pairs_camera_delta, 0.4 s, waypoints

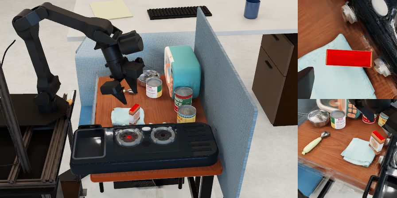R -66 -11 1194, 33 85 42, -45 53 -72, 67. Camera 820, 0 -81 -58

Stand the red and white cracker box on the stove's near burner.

position x=+4 y=-5 z=+6 rotation rx=+0.5 ry=+0.5 rz=+2.8
